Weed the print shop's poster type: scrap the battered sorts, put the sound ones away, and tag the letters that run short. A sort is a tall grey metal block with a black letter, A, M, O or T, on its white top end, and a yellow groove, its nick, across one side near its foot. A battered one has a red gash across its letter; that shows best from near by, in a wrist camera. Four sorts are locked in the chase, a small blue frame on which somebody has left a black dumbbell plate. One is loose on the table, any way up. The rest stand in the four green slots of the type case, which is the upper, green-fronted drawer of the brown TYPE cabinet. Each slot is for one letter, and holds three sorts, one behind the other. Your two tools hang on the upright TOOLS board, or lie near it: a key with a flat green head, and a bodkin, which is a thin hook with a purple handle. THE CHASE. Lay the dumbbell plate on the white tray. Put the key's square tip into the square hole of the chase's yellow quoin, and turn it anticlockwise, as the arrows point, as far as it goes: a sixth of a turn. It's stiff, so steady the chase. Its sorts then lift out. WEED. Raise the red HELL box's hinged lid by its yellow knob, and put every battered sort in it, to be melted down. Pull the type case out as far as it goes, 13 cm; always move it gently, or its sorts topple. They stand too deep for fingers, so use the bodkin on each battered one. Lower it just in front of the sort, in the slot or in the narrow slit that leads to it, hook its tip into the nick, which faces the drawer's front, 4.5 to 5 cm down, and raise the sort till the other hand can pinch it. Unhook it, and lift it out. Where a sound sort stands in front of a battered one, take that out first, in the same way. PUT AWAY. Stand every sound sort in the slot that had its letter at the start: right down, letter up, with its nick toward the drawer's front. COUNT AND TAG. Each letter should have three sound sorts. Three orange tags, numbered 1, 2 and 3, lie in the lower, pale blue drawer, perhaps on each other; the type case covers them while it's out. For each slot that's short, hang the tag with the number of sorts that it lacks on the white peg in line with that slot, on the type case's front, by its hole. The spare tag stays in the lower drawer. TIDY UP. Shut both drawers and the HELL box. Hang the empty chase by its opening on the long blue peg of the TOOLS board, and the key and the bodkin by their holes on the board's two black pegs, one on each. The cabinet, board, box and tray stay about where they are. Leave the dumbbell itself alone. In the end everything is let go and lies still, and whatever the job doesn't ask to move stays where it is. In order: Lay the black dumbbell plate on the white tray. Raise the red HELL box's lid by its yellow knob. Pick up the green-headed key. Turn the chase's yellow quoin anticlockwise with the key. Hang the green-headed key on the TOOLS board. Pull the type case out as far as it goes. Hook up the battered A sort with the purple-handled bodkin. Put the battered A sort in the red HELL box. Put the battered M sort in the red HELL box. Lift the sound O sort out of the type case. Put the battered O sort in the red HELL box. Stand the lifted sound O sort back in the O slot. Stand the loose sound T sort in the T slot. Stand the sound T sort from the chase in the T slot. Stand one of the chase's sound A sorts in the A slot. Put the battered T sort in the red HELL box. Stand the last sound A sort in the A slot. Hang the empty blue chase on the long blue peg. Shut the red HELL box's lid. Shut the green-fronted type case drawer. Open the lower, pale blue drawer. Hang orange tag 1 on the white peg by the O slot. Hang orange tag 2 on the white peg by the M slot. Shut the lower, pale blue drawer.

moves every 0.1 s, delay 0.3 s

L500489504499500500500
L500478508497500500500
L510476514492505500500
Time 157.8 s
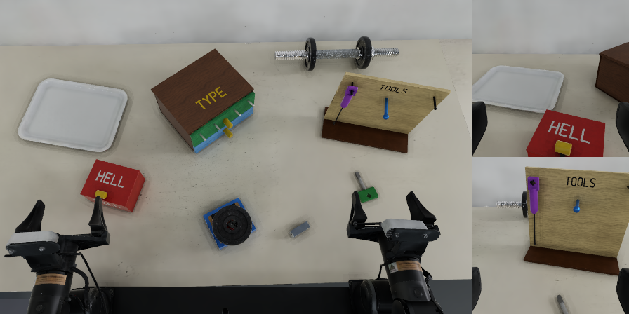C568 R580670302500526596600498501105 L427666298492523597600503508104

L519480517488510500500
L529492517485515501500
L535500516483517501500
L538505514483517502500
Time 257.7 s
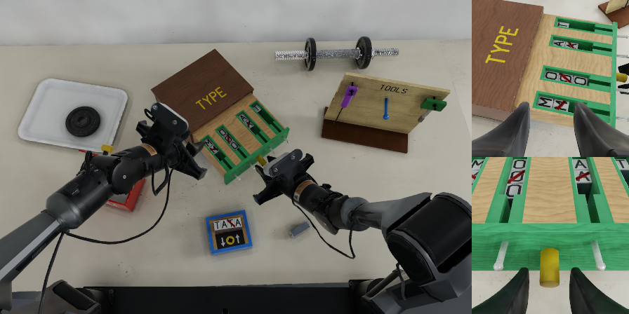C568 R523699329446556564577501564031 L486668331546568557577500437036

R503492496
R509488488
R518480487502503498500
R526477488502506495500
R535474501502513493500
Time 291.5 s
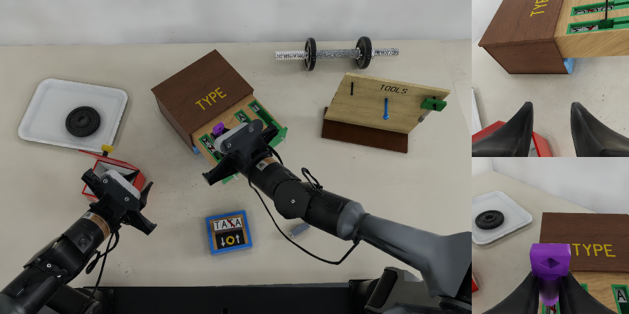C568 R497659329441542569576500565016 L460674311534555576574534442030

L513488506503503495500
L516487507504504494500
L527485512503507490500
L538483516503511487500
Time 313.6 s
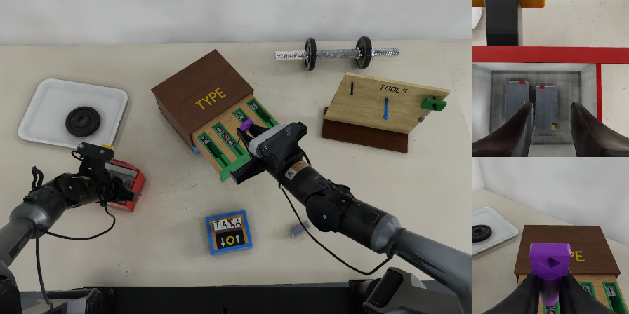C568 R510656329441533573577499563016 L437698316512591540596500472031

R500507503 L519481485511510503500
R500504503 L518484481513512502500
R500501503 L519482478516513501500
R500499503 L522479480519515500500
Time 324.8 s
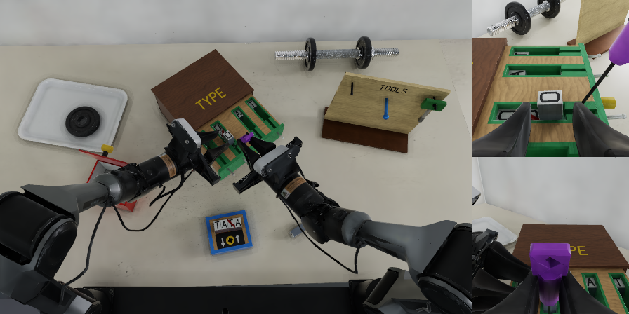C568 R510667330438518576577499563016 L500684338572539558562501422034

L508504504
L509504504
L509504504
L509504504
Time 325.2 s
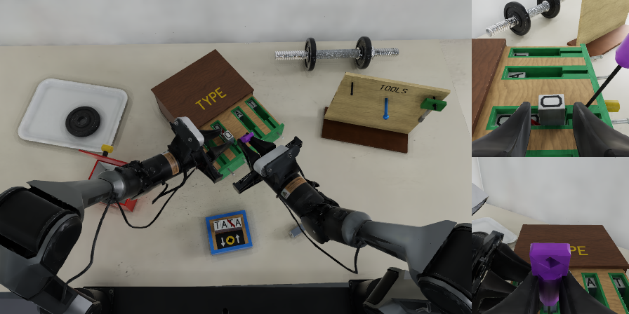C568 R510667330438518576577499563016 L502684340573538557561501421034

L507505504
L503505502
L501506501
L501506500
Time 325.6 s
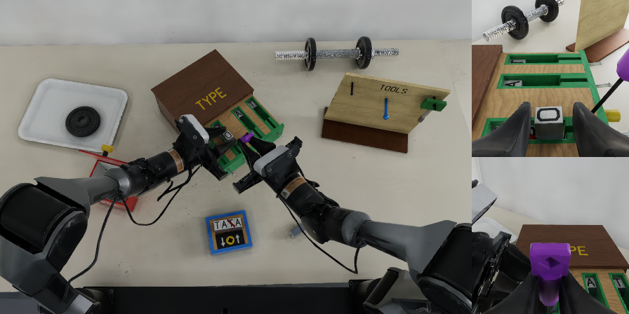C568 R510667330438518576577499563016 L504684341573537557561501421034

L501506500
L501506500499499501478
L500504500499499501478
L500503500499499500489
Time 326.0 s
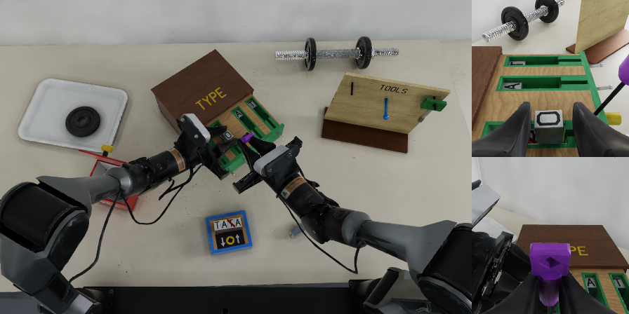C568 R510667330438518576577499563016 L504684341573537557561501421028

L500503500499500501491
L500502500500500501491
L500502500500500501491
L500502500
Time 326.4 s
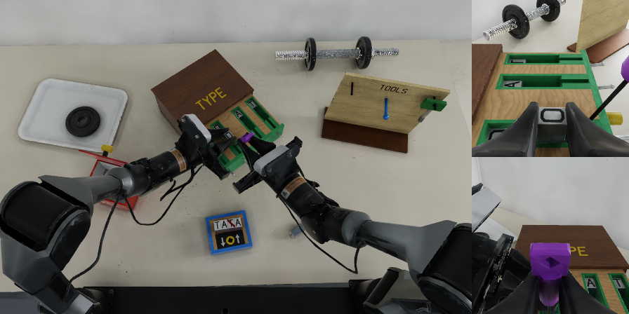C568 R510667331438517576578499563016 L505685341573537558562501422022

L500502500
L500502500
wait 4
R502502498
R504504495
R505506494
R507507492
R506506494 L500494500
R504505496 L499487500
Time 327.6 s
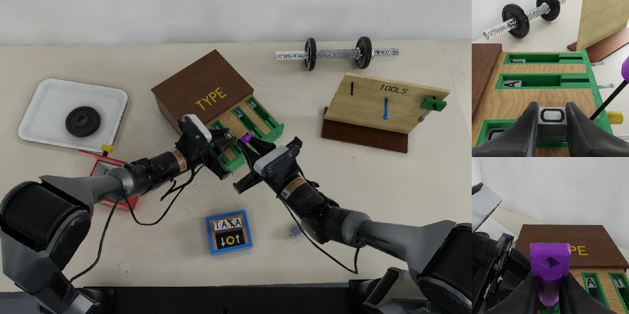C568 R510667330438517576577499563016 L505685341572538558562501421022

R504500498497500498490 L499479499
R504494499496501497490 L499472499
R504488500494501496490 L499468499501500497490
R503488501493501494490 L500465500502500495490
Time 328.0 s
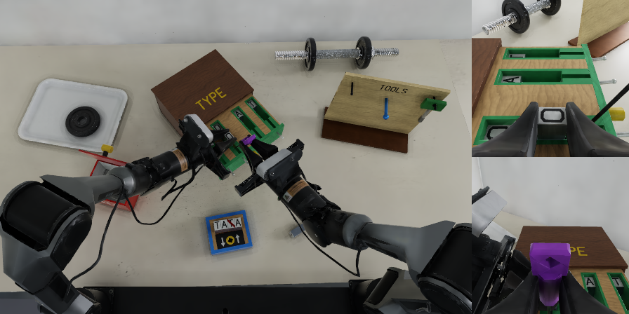C568 R511665329437515577577499563016 L504686341571542557562502422022

R503493501493500494490 L502465500503500493490
R503497500494500494490 L503466501504500492490
R503498500496500496490 L503468502505500492490
R504504500496500496490 L503474502504501493490
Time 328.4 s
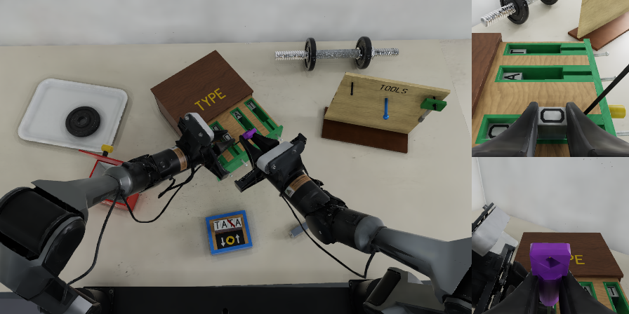C568 R510659329438520576577500563016 L503684341569545556562501422022

R504507500497501497490 L503476502504501494490
R504508500497501497490 L503476501504501494490
R504509500497500497490 L504480501504501494490
R504509499497500497490 L504485501503501495490
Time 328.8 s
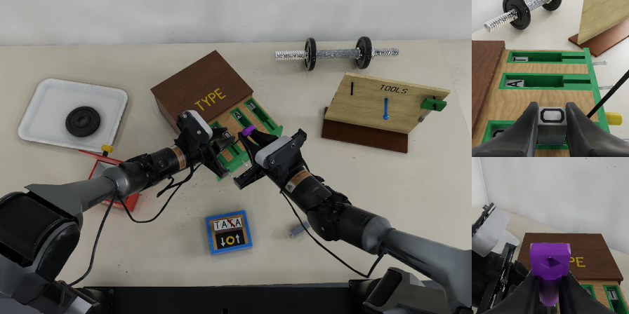C568 R510657330438521576577500563016 L503682341570544556562501422022

R503509499497500497490 L503488501502501496490
R502508499498500497490 L503490501502501497490
R502506499 L503492500
R502504500 L499504499
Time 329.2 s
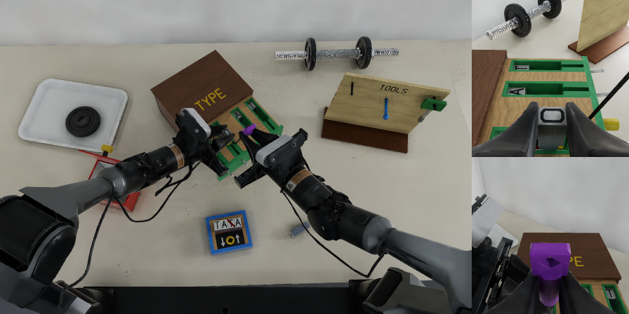C568 R510657330438522576578500563016 L503679341571542557562501422022

R502503500 L496514498497499504490
R502503500 L496514498497499504490
R501502499 L496513498497499504490
R501502499 L497511498498499503490
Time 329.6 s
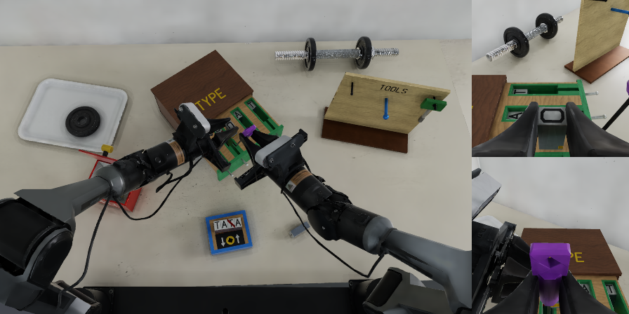C568 R511658330439524575577499563016 L505673342574535558561501421022

R500502499 L498508499
L500505499
L500503500
hold
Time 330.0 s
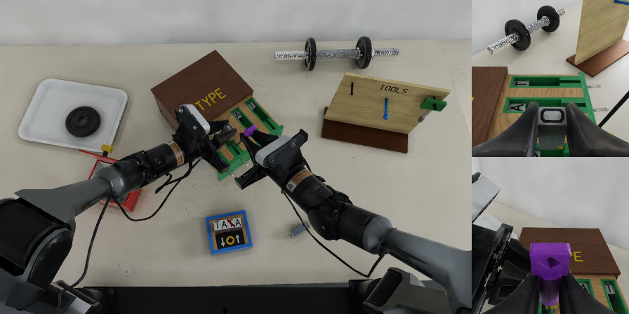C568 R511659330439524576578499563016 L504676341573538558562501421022

hold
hold
hold
L496495511499501499490
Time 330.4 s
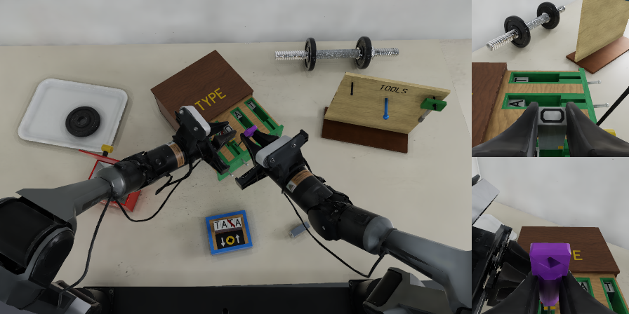C568 R511659330439524576578499563016 L504677341572538558562501422022

L492490521
L485486531498501500490
L480485536
L477487535498501502490
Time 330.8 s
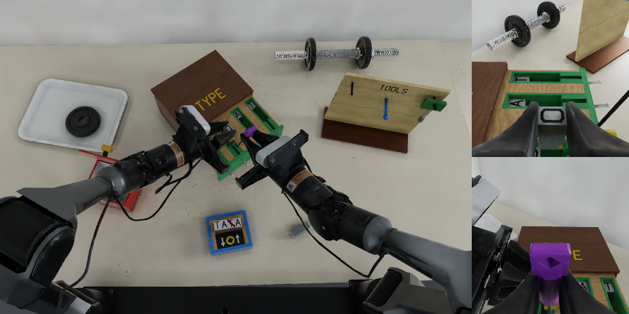C568 R511659330439524576578499563016 L503675345573538557561500421022

L476492531498500504490
L477494526498499504490
L479496521498499504490
L482497517498499504490
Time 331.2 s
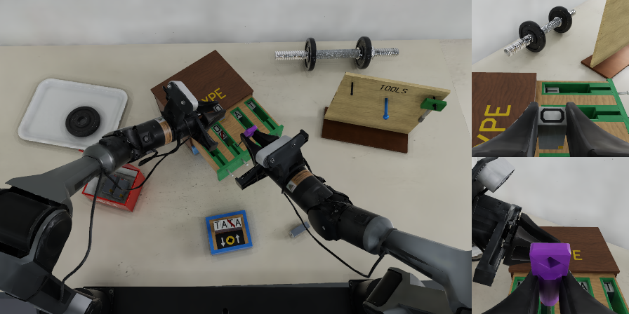C568 R511659330439524576578499563016 L497672354573540556561499421022

L487502512499499503490
L492506508
L494508506
L495507506
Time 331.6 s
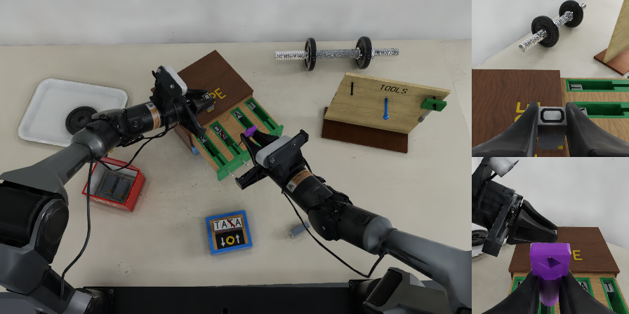C568 R511659330439524576578499563016 L491672359571544555561499421022

L495504506
L496504504
L497504503
L497505502
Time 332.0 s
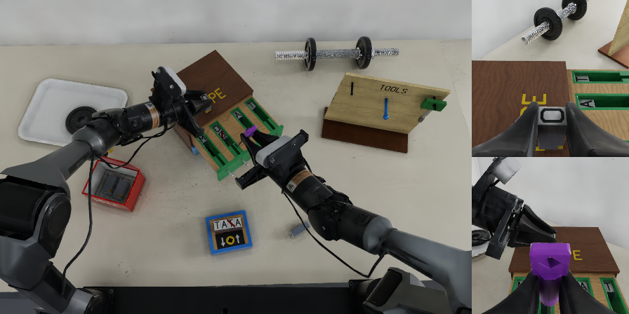C568 R511659330439524576578499563016 L490675360570546555561500421022

L497503502
L497500502
L497500502
L497500501
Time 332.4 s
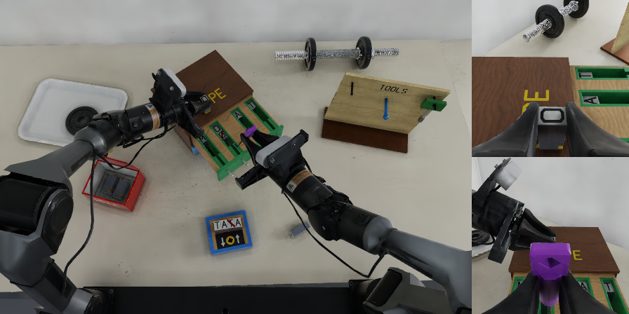C568 R511659330439524576578499563016 L490677361570545555561500421022

L497500501
L497500502
L498500501
L498500501
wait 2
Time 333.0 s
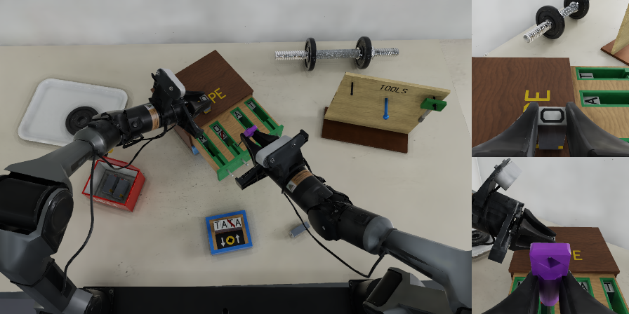C568 R511659330439524576578499563016 L490677361570545555562500421022

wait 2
R497490505499500499490 L500500500500500500521
R494481509498500499490 L500500500500500500521
R489488516496500498490 L500500500500500500513
R486499520495500497490
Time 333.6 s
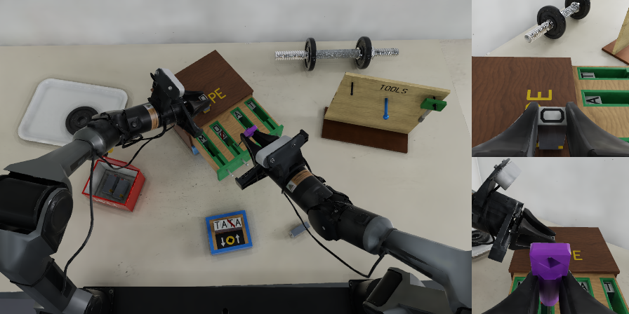C568 R511658330439525575578499563016 L489677361570545555562500422034

R490512517495500497490 L494497495
R494520511496500497490 L487493490
R497515506497500498490 L483488481
R499506504 L482482474
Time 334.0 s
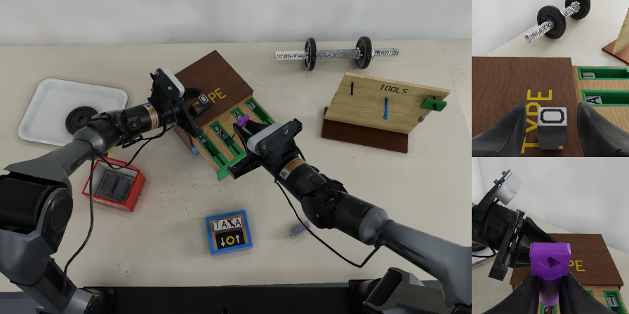C568 R507657334440529574578499563016 L488677361570545555562499422041

R500501503 L491482465501501498500
R500500503 L499485460501502497500
R500499503 L504488462501502497500
R500499503 L513500471503502496496
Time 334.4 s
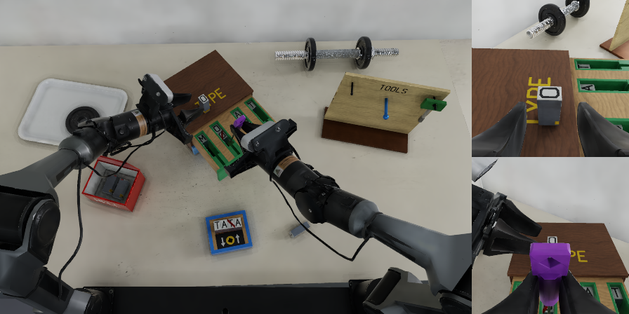C568 R506660335440531574578500563016 L483674354570544556563499422041

R500499503 L520509479503502496500
R500499502 L521514485503501497500
L519515493503501498500
L515515498
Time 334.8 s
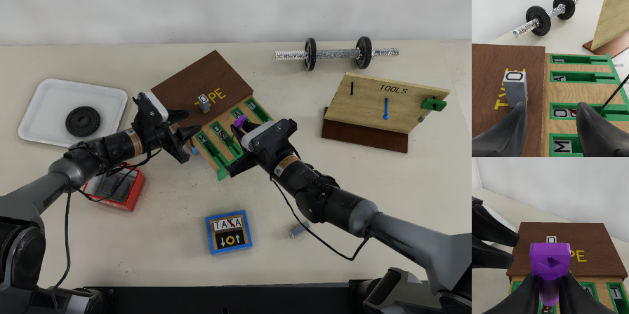C568 R506660335440531574578499563016 L486674343572541556562497422038

L513513500502500500500
L511510499
L510509499
L507506498
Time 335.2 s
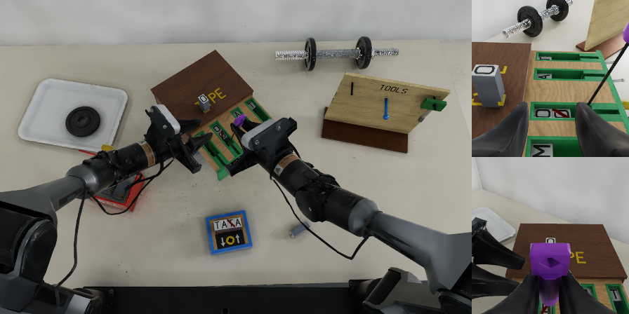C568 R506660336440531574578499563016 L491679342573539557562498422038

L507505498502501500500
L508505498
L509506498
L508506498
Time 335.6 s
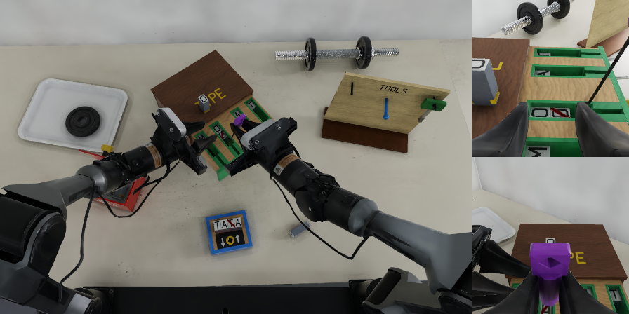C568 R506660336440531574578499563016 L492681342572539558563499422038

L506504498
L505502498
L504500497
L504499497
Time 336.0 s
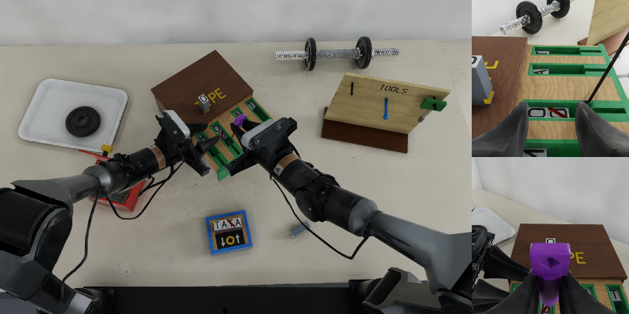C568 R506660336440531574578499563016 L494683343572539558563500422038

L504499497
L504499497
L503500498
L502500499
hold
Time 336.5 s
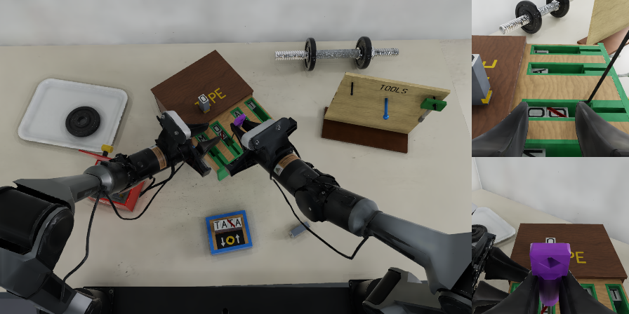C568 R506660336440531574578499563016 L494684342572538558562500422038

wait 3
R497501499
R494502497
R495506497
R496509498
R498512499
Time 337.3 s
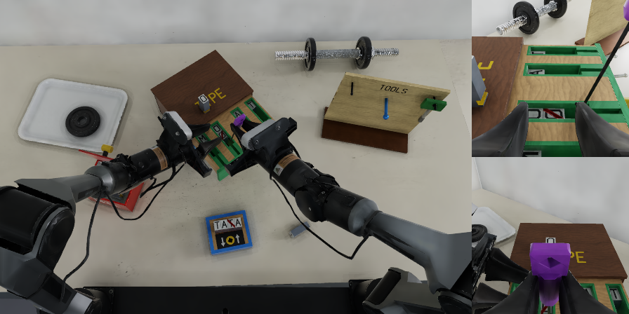C568 R506660335440532574578499563016 L495684342573538557562500422038

R500516498
R500521497
R500523496
R499521497
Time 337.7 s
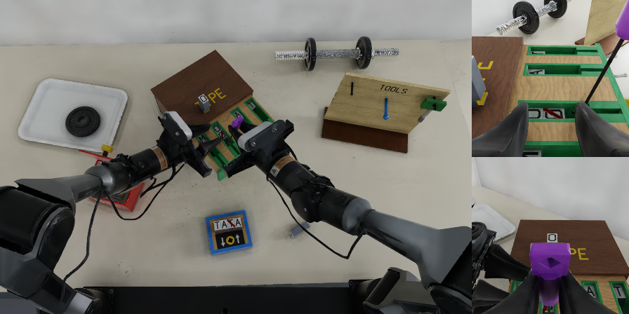C568 R505664336441532574578500562016 L495684342573538557562500421038

R499519497
R499514499
R499512501502500501490
R500507501
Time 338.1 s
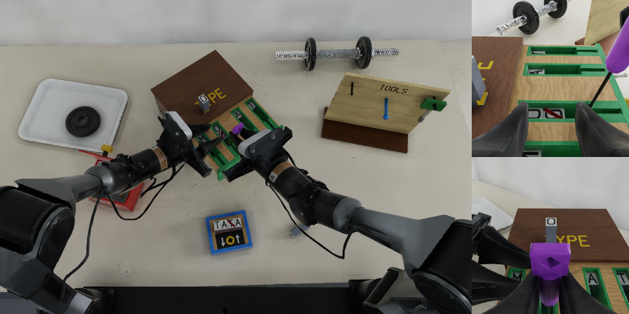C568 R505671336441532574578500562016 L495684342573538557562500421038

R501504499
R500501499
R499501500502500501490
R498501502503500502490
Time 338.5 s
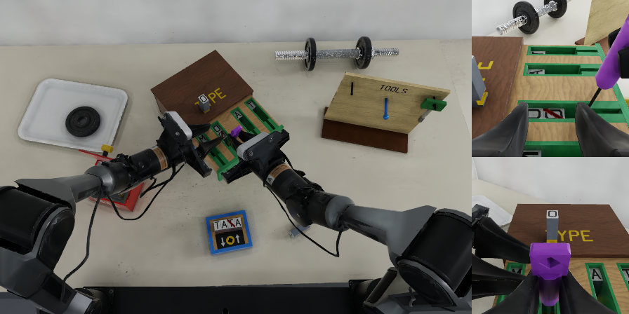C568 R505674336441531574578500562016 L495684342573538557562500421038

R497499503503500503490
R498498502503500502490
R498497501
R498496501503500502490
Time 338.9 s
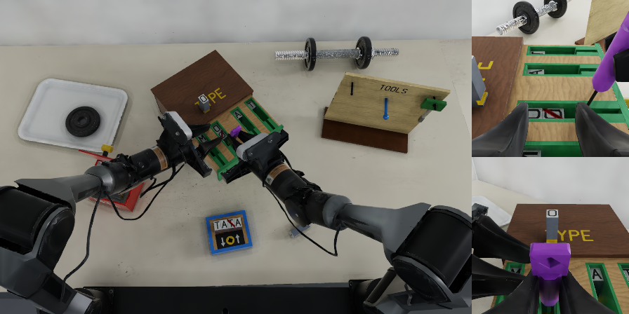C568 R504675337441529575578499562016 L495684342573538557562500421038

R498494502503500502490
R498491502504500503490
R498488502504500503490
R497486500505500503490
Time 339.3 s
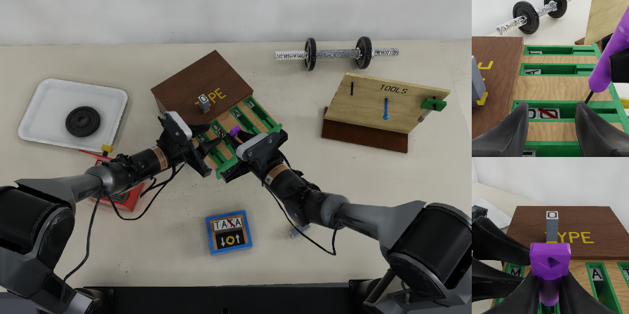C568 R504675337441529575578500562016 L495684342573538557562500421038

R497484498506499504490
R498482498506499504490
R499480499507500505490
R500479497507500505490
R502480495506500504490
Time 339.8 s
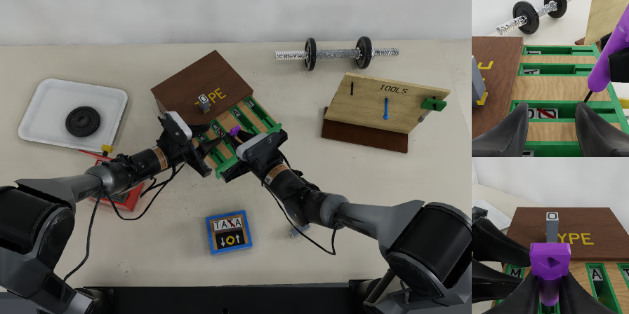C568 R504674338440527575578499562016 L495684342573538557562500421038

R503480493506500504490
R503480493506500505490
R503484494505500504490
R502488496504500503490
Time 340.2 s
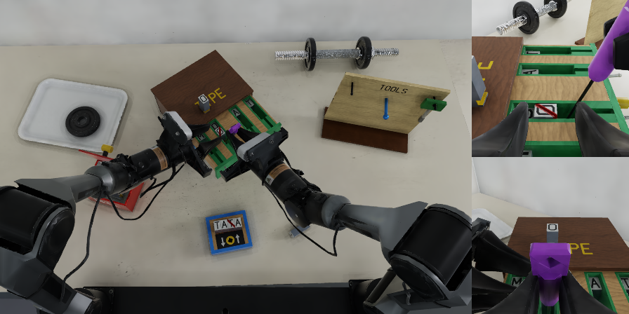C568 R504670337439522576578499562016 L495684342573538557562500421038

R501490496503500502490
R501491497503500502490
R501491497503500502490
R501491497503500502490
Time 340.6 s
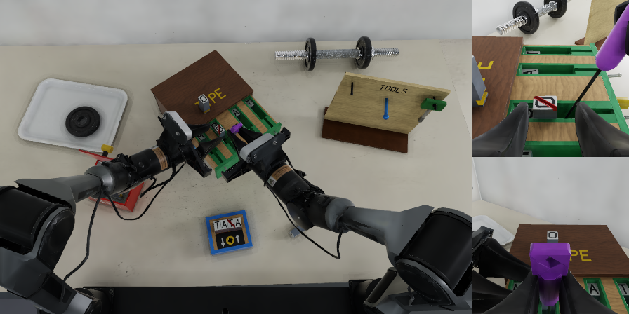C568 R504668337439520577578499562016 L495684342573538557562500421038

R501493498
R500495499
R500497499
R500498500
hold
